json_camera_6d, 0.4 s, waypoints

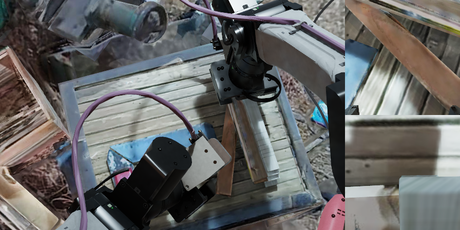R 117 -39 835, -3 32 95, 97 -23 11, 46. L 43 88 755, 54 -18 82, 60 76 -24, 53. Camera 799, 0 -33 -95
{"right": {"position": [0.117, -0.039, 0.835], "rotation": [-0.254, -0.919, 0.301, 0.967, -0.232, 0.107], "gripper": 0.046}, "left": {"position": [0.043, 0.088, 0.755], "rotation": [0.582, -0.625, -0.521, 0.605, 0.761, -0.236], "gripper": 0.053}}

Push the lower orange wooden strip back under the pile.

{"right": {"position": [0.117, -0.041, 0.831], "rotation": [-0.251, -0.922, 0.294, 0.968, -0.232, 0.098], "gripper": 0.040}, "left": {"position": [0.047, 0.088, 0.755], "rotation": [0.557, -0.710, -0.432, 0.691, 0.684, -0.233], "gripper": 0.038}}
